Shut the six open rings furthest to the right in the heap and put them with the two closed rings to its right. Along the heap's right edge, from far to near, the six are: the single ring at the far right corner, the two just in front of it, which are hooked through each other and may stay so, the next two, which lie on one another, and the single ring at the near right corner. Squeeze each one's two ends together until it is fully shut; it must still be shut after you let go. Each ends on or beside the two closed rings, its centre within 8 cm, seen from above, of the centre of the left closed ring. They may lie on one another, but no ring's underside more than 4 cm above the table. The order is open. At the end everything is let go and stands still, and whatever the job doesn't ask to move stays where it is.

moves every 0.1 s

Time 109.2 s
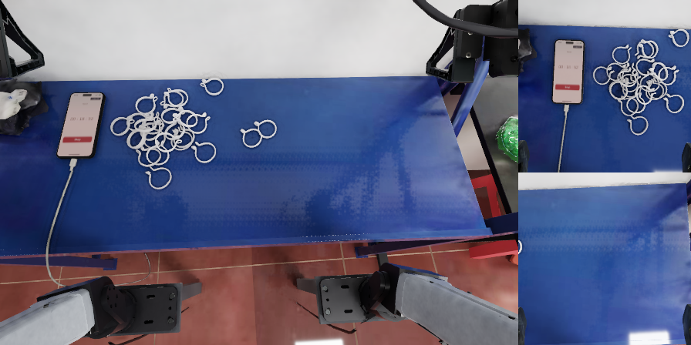C569 R565565311499590544600500501098 L428561307500586551600497505098

L505507501499497500500
L510514503498495500500
L517524505496491500487
L520527506496486500487
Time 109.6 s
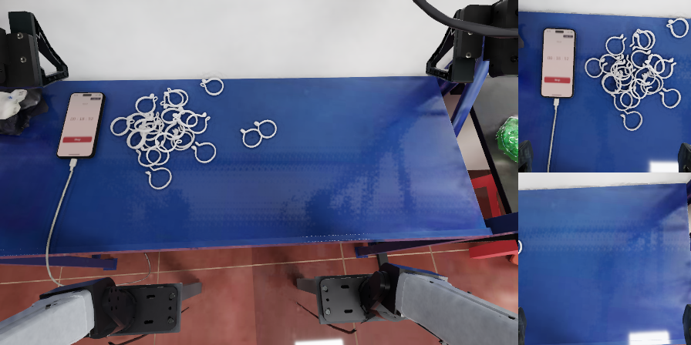C569 R565565311499590544600500501098 L433568307500589545600496507090

L518524507497484501492
L518524508498481501489
L518525510497479501489
L519529511496479500494
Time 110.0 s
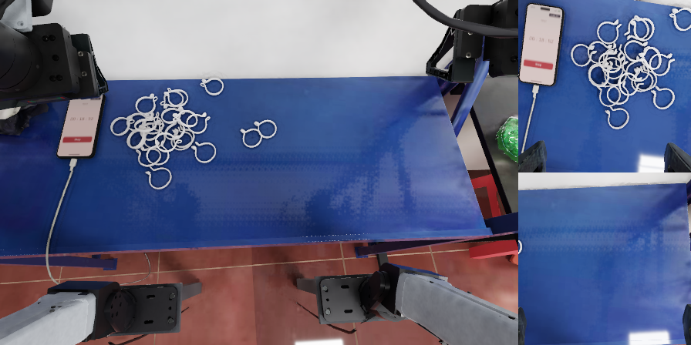C569 R565565311499590544600500501098 L442577308496592538598497518076

L520532512495478499493
L520533511494478499493
L521532510495479499500
L522532510495479499500
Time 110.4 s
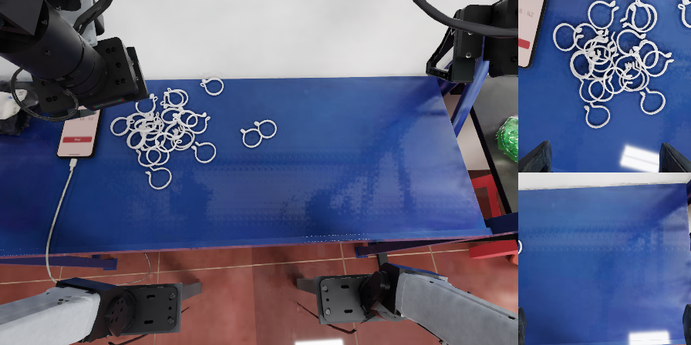C569 R565565311499590544600500501098 L451588311492595529594497534069

L522534509494479498500
L522534509494479498500
L522535508494480498500
L523536506494480497500
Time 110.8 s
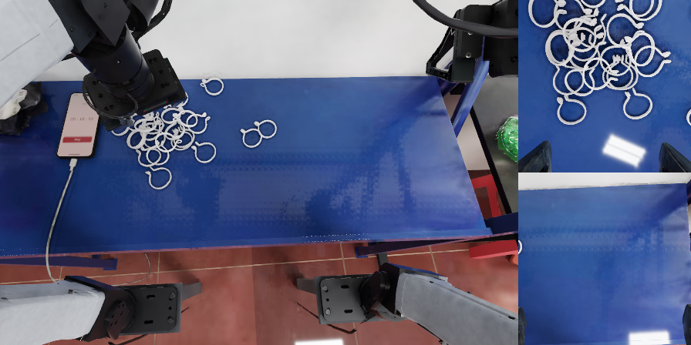C569 R565565311499590544600500501098 L459599314491598520587498549069

L523536506494481497500
L522538505494481496500
L523540504493481495500
L523541503493482494500
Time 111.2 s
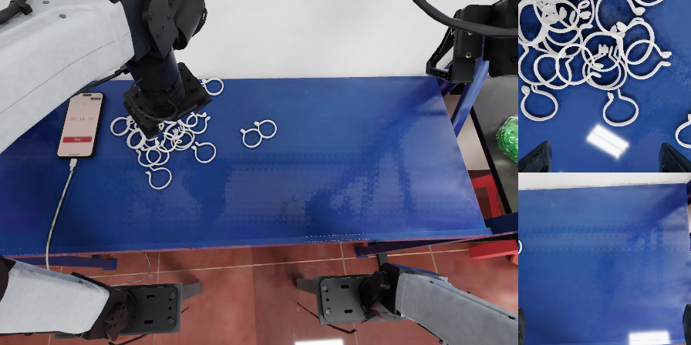C569 R565565311499590544600500501098 L467610316492599512578499563069

L519539502493483494500
L515535500494485495500
L511530499495487496500
L510525498496489496500
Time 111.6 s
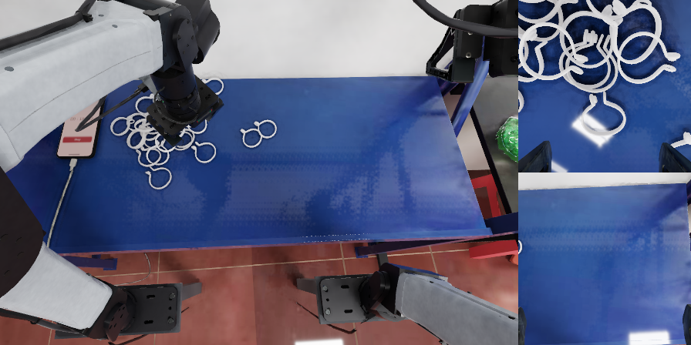C569 R565565311499590544600500501098 L471621318496600506568498573069

L509522497496491497500
L506517496496494498500
L504515495496495499500
L503514494496496499500
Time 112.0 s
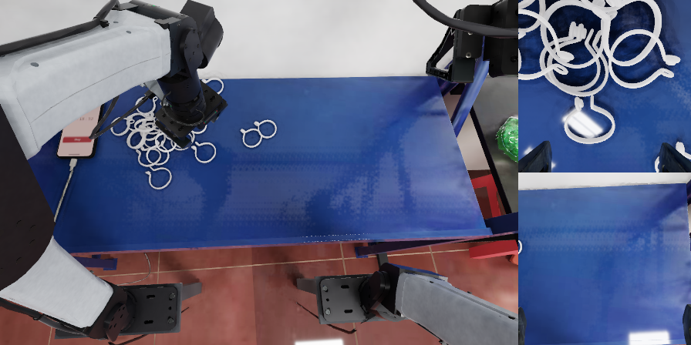C569 R565565311499590544600500501098 L473625319499600506564496577069

L502515493496496499500
L501515493495496500500
L501515493495496500500
L501514494495496500500
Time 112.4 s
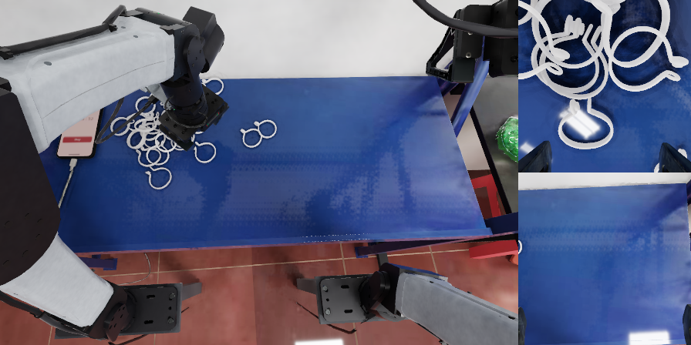C569 R565565311499590544600500501098 L474627319500600505562496578069

L500511493496497500500
L499508493496498501500
L498506492496498501500
L498506493496498501500
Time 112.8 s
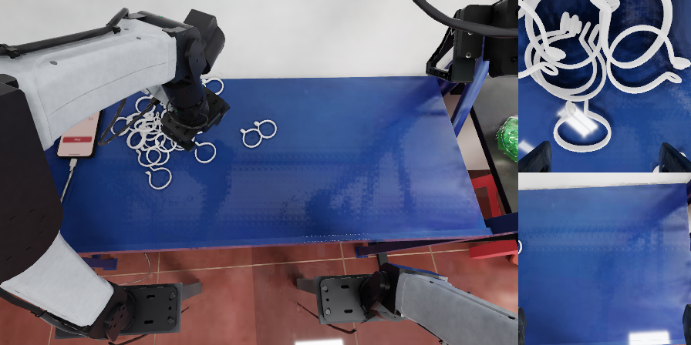C569 R565565311499590544600500501098 L474628319501600505561496579069

L498505493496498501500
L498505493496499501500
L497505493496499501500
L497504493497499501500
